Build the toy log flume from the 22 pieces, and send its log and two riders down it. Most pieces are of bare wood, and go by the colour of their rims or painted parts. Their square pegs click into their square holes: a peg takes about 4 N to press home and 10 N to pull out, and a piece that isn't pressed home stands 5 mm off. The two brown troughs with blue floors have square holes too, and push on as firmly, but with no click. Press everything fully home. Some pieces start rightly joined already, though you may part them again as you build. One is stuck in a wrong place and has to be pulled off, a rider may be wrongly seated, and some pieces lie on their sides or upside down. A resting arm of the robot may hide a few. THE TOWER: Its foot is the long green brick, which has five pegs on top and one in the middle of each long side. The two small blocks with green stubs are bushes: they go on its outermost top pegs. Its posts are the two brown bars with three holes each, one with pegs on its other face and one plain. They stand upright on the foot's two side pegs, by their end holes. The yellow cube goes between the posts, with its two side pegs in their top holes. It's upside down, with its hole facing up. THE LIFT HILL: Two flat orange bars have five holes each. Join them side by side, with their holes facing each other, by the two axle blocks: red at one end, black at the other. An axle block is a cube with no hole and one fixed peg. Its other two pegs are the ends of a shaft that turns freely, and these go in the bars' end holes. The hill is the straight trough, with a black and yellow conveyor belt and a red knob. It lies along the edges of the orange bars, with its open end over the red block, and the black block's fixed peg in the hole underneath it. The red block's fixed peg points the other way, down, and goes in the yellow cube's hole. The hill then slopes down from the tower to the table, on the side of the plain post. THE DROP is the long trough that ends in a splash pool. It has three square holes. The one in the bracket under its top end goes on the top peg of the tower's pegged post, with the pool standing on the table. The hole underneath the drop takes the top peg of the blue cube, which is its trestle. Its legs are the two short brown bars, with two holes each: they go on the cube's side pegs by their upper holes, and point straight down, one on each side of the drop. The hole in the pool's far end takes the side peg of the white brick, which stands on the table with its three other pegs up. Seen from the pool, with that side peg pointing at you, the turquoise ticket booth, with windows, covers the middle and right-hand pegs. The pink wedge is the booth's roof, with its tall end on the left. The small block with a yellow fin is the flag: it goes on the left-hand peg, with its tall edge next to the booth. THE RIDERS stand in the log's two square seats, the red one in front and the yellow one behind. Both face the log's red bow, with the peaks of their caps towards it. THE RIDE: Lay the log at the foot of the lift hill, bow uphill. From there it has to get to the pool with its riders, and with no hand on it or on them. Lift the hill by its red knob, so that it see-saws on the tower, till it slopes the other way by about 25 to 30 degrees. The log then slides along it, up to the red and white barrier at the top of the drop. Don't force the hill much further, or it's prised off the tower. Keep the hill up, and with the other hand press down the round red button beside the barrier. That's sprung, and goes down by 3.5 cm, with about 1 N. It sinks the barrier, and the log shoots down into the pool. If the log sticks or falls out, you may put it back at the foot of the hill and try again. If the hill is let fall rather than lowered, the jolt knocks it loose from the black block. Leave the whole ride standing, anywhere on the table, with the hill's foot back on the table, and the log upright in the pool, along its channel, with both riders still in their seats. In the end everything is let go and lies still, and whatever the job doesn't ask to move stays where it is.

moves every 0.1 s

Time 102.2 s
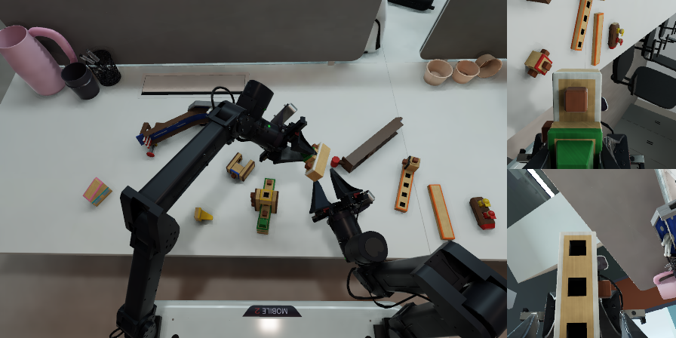C563 R534667333471482594446584499057 L528663341583553483554416501031

L500498500
hold
hold
hold
hold
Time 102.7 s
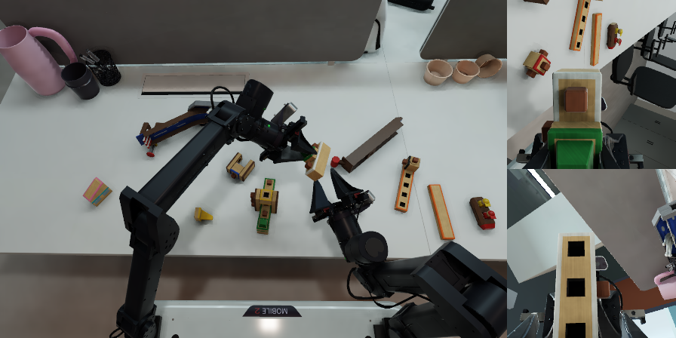C563 R534667333471482594446584499057 L528663341583553483554416500031

hold
R499500502
R498500504
R497499507
R496500510501499500500
R495501511
R494500511
